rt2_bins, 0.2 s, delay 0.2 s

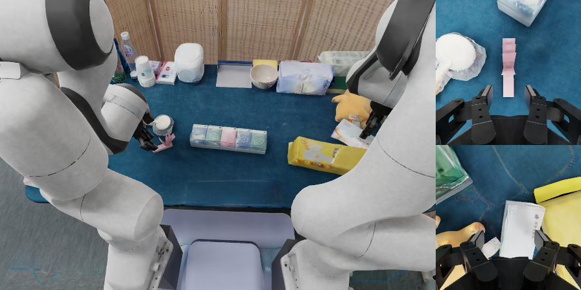R 459 -445 83, 0 0 -100, -88 47 0, 72. L 335 300 60, 18 -29 -94, -85 -53 0, 45. Camera -200 -14 854, 57 8 -82, 12 -99 -1

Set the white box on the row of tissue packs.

0 128 131 128 128 126 122 40 128 128 128 128 128 128 120
